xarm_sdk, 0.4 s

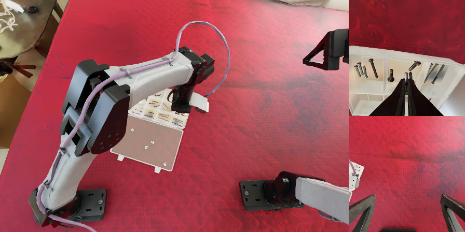R 279 -351 319, 48 0 -88, 2 -100 1, 90. L 306 -36 34, -3 4 -100, -98 19 4, 3. Camera 50 12 562, 40 -4 -92, -5 -100 2
right.set_servo_cartesian([278.7, -350.5, 319.4, 179.5, -28.9, 1.3])
right.set_gripper_position(850)
left.set_servo_cartesian([305.6, -36.0, 33.8, 177.8, 2.2, -100.9])
left.set_gripper_position(30)

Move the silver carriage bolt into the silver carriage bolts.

right.set_servo_cartesian([278.7, -350.4, 319.4, 179.6, -28.9, 1.3])
left.set_servo_cartesian([310.3, -35.0, 62.1, 179.3, 0.5, -100.4])
left.set_gripper_position(0)
